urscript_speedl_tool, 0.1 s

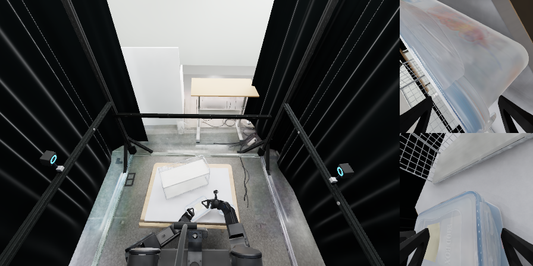R 77 1347 550, -80 48 36, 60 71 38, 86. L -51 1358 471, 32 58 75, -53 77 -36, 81. Camera 1412, 1 71 71, 100 -2 0

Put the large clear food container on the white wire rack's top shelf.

speedl(in_tool([0.020, 0.026, -0.020, -0.02, 0.00, 0.03]), a=5) # right
rq_move(75) # right
speedl(in_tool([-0.012, 0.029, -0.021, 0.00, 0.00, 0.00]), a=5) # left
rq_move(72) # left
